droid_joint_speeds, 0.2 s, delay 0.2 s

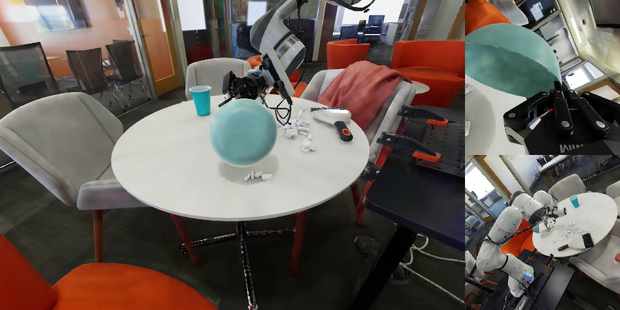R joints -40 69 47 -103 42 117 -20, 532 277 180, -22 97 -5, 50 16 85, 5. Camera 175 616 347, 60 -59 -54, -73 -68 -6

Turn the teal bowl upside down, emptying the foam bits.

[0.01, 0.15, 0.06, 0.18, 0.15, 0.11, -0.09, 1.00]
